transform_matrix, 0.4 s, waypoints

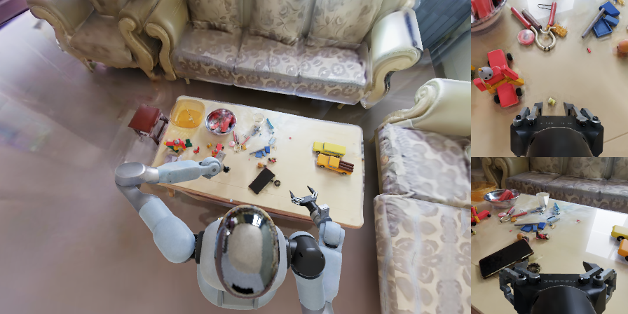R 303 -313 145, 79 25 -56, 30 -95 -1, 103. L 446 108 35, 32 -19 -93, -50 -87 1, 41. Camera 44 23 1186, 38 2 -92, 5 -100 0
right matrix: 0.538 0.304 0.786 0.303 0.165 -0.953 0.255 -0.313 0.827 -0.007 -0.563 0.145; gripper: 0.103
left matrix: 0.804 -0.501 0.322 0.446 -0.461 -0.866 -0.195 0.108 0.376 0.008 -0.927 0.035; gripper: 0.041

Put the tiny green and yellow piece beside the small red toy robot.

left matrix: 0.803 -0.501 0.324 0.454 -0.462 -0.866 -0.194 0.104 0.378 0.006 -0.926 0.008; gripper: 0.040
